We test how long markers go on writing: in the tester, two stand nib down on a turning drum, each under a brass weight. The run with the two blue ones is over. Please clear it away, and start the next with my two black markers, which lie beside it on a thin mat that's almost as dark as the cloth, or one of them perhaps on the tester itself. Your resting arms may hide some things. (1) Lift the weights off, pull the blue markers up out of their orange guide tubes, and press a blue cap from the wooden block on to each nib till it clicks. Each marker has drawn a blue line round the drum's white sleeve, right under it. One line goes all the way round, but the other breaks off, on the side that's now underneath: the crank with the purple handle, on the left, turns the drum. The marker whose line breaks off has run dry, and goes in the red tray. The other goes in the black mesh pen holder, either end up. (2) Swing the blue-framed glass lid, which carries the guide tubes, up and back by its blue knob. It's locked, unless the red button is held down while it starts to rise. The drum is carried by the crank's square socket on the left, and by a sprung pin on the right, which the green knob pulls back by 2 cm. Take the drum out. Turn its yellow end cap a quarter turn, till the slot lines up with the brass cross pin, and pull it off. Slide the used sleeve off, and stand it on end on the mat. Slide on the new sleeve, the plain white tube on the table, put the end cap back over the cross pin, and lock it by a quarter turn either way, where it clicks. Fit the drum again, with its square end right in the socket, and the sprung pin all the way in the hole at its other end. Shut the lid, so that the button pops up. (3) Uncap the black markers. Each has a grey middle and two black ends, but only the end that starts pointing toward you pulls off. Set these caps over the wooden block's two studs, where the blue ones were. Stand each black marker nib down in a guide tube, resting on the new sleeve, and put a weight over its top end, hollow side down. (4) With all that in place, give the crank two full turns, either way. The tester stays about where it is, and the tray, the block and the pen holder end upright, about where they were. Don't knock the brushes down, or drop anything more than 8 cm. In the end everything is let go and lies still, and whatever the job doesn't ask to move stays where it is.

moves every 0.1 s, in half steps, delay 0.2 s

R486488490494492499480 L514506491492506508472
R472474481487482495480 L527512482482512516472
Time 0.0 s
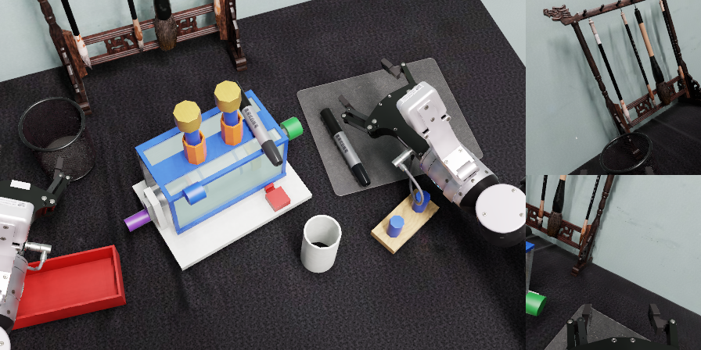C561 R534683389445509583576464555068e611657266 L425681358501509600593538496069e423657213

R451446466478468491486 L549520466471520528481
R434424456472458489500 L564524455463526536500
R425406452470452489500 L574526450458530539500
R423406451468452486500 L572522449457532541500
R428408458472456487500 L569516453460530538500
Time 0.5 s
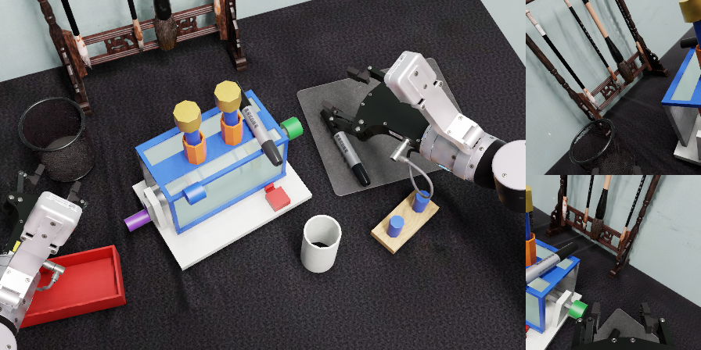C561 R523676379427530562556474579049e616650272 L435687350511534593580552471042e417651211

R431412461474458490500 L566516456463528536500
R445428473479466493500 L557512466468524531500
R451438480483474494500 L547508474476520525500
R467460484489482495500 L533502483484514517500
R476468490492486498500 L524502487489510512500
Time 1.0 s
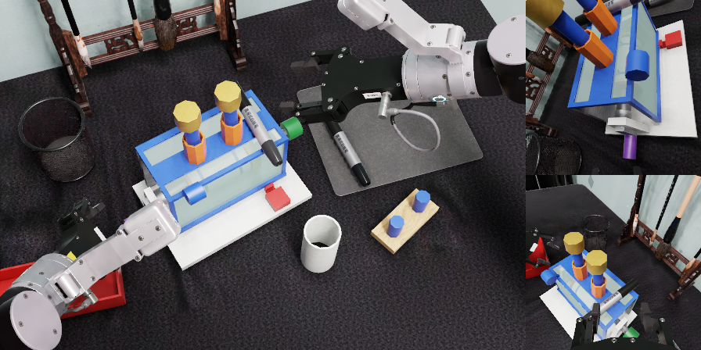C561 R507659367416549522522494597049e613639289 L451694338515568572551557436042e409642217

R489486495496494499500 L511500496494506507500
R494492501 L506500499
hold
hold
hold
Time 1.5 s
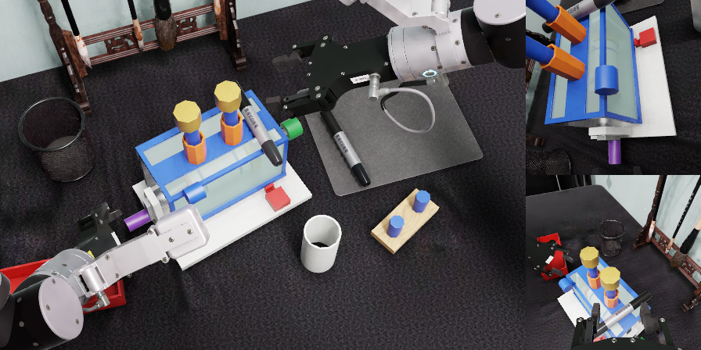C561 R503654365415551513515499599049e609636295 L455694336514574566543556429042e409641222

R482502496498502500500 L503510513
R469504493499506498500 L508522529498498500500
R447508488499508498500 L510532535
R438512485499510498500 L510536537
R441522488 L506528528
R452526495 L506520520
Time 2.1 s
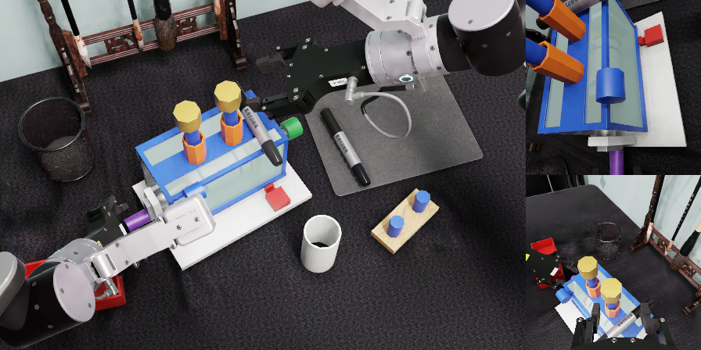C561 R496655365417552518521499598049e605638296 L456699341513575565543555429042e411643226

R470524503 L502508511
R478514505 L501502504
R490504506
R495500503
hold
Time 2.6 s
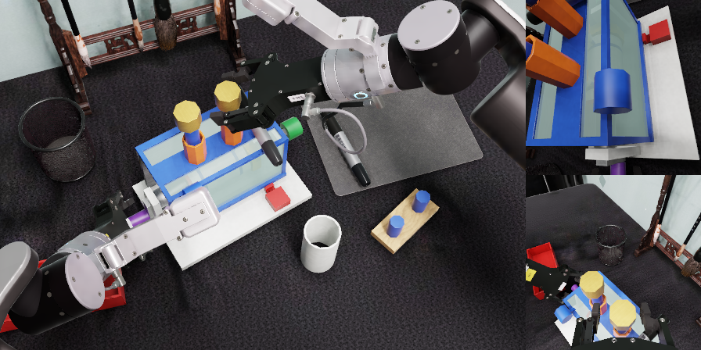C561 R487660364417553518521500598049e598641297 L457703345513575565543555428042e414645229

hold
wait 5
R501500502500502500460 L500500500500500500460
R501500502500502500460 L500500500500500500460
R502502500500500500463 L500500500500500500472
R500500500500500500472 L500500500500500500484
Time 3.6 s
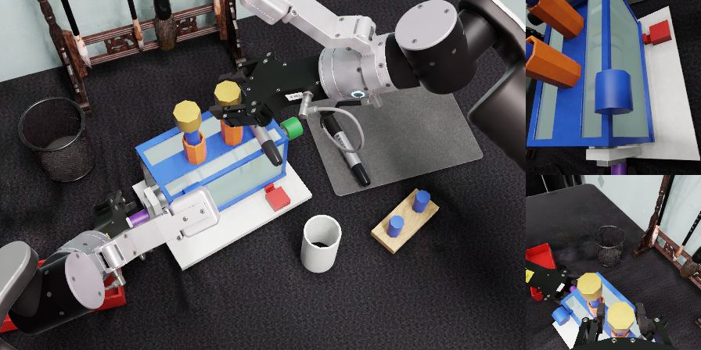C561 R487659365417553519522500598033e598641297 L457703345513574565543555428023e414645229

R500500500500500500472 L500500500500500500484
R500502500500500500472 L500500500500500500484
R502480500 L506498491
R502458500 L514494483
R504440501 L518486477
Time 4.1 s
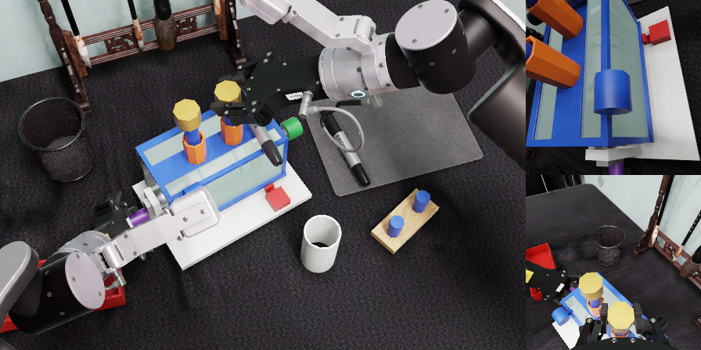C561 R487659365417553519522500598029e598641297 L457703345513575565543555428017e414645229

R505438503 L517480479
R523468507501506502490 L514472485
R537494509501510502490 L511466488
R571542511498518500490 L505462497
R594568512498522500490 L501460504
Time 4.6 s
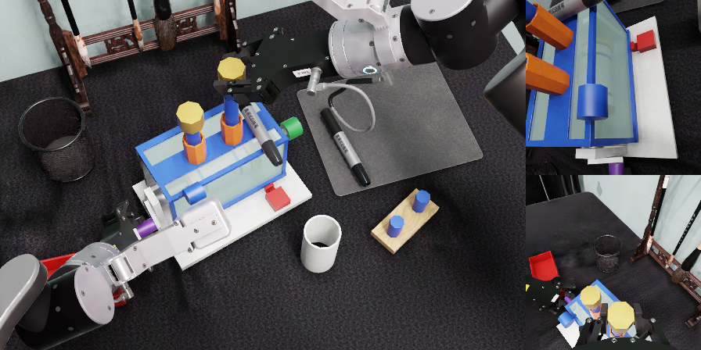C561 R489649366417552521524499597029e600639298 L460700340513575565543554428017e413644227

R612586514498526500490 L495460513
R616592513496528499490 L492460519
R619594512496530499490 L489464522
R619594512499530498490 L486470523
R619594510497528497490 L490482516
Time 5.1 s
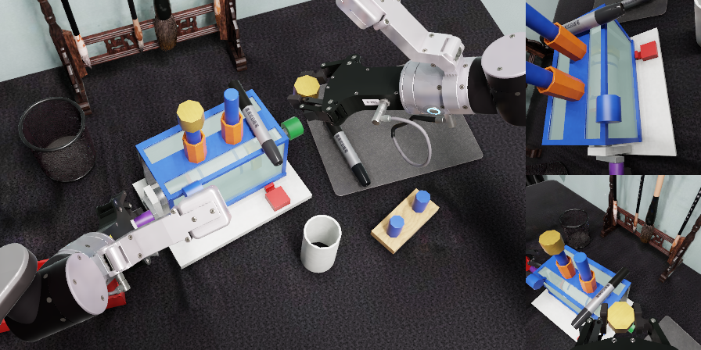C561 R513665370423552538544499590029e613644283 L460693340514575564543554427017e411642228

R619594510496528499490 L496494507
R620592514498528500490
R619596512496528499490
R609586509496526499490
R597576508496524499490
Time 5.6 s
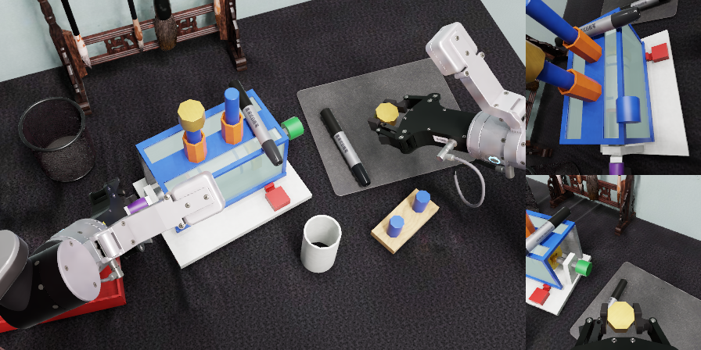C561 R542686375435552556565499576029e623647267 L459690343513575565543555428017e411641229

R573562505498518500490
R555556503498514500490
R529548501498508500490
R513542499
R500534498
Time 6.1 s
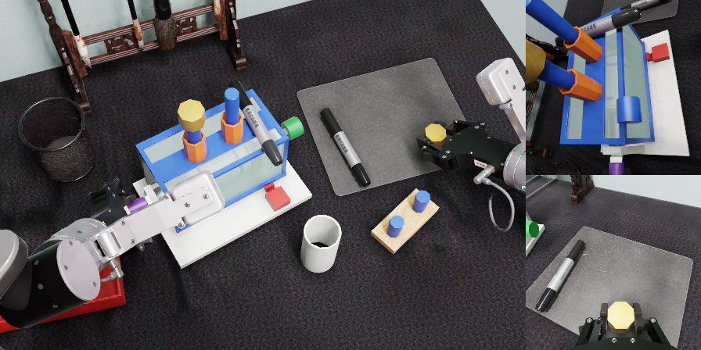C561 R560701377445553565576500565029e624649260 L459690343513575565543555428017e411641229

R500528500
R498512501
R498506500
R500506498
R500506498
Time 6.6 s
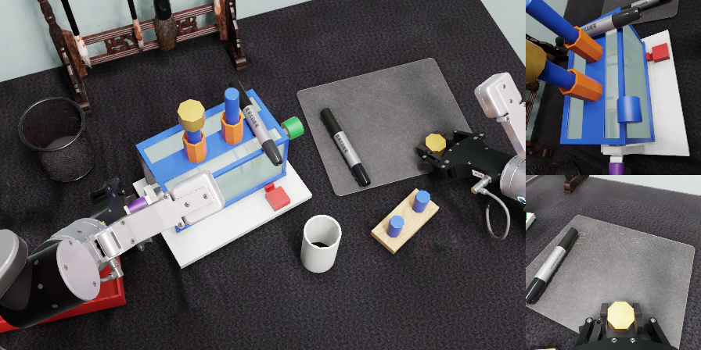C561 R561707377445552565577500564029e623650260 L459690343513575565543555428017e411641229

R500506498
R500506498
R500506498
R501506496
R501502496498500500514 L500500500502500500532
R501500496498500500508 L500500500502500500532
R500500498500500500506 L500502498500500500527
L501508496498500500509
R511486488 L498488481
R518472477 L495470468
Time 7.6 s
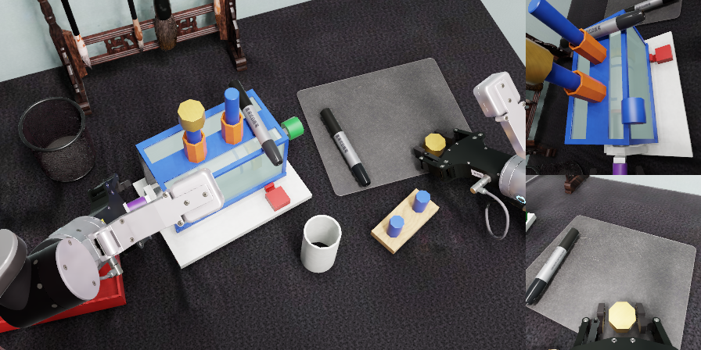C561 R561707377445553565577500564036e623650260 L458689343513574566543556429048e411641229

R524462467499490498500 L501450478503492488500
R522462458499482498500 L513442489503482478500
R514468456499466496500 L531432509505472462500
R503478451499452496500 L547424526506464450500
R505480454499446496500 L550422532507460446500
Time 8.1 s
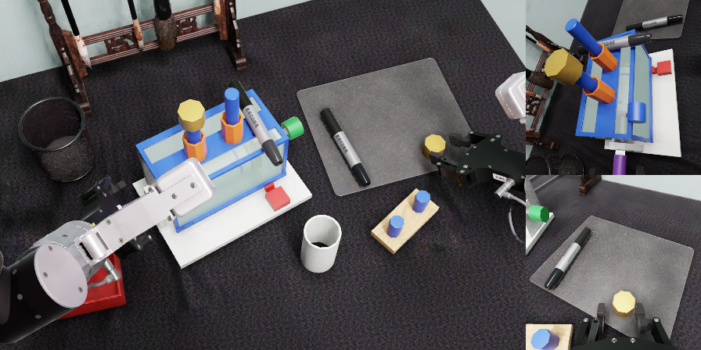C561 R564700370439553558569500572036e629644258 L460679339516572568556550434048e411642226

R504476458501442496500 L554420531507460444500
R502476464501446496500 L551426528507464446500
R501474469503450497500 L549430526506466450500
R500476475502460499500 L541448528503472460500
R500480484502468499500 L531460534503474468500
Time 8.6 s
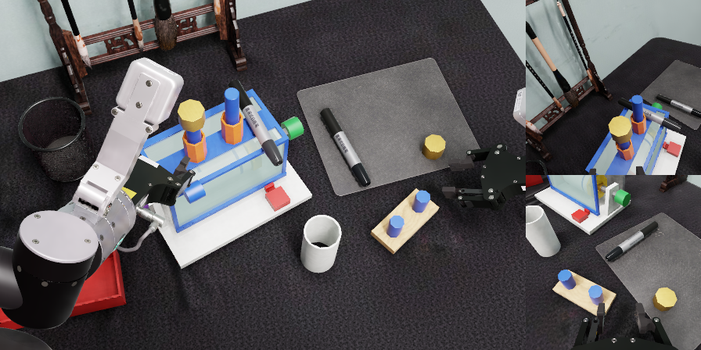C561 R563696355420556521526501596036e633636266 L472660347522559578590518461048e431659231

R498486489502476499500 L529490544503486480500
R497486495502484500500e498482524 L523518549500494490500
R498490500500492500500e505478515 L511526540e488484524
R503494503 L510520529e479480520
R499494504 L496512516
